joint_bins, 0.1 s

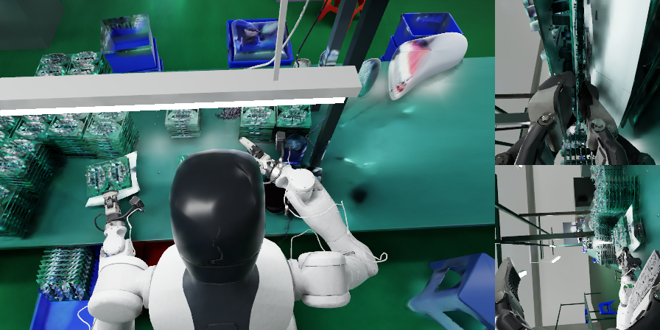R joints -67 -51 71 -129 49 37 5, 447 -61 361, 68 73 -9, -6 -6 -100, 120. L joints 101 -72 -102 -86 156 17 -1, 438 493 86, 97 26 -3, -3 -1 -100, 3. Camera -111 -48 1216, 50 -3 -87, -5 -100 0

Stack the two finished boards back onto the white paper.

128 128 128 128 128 128 128 255 128 131 132 130 126 130 126 0
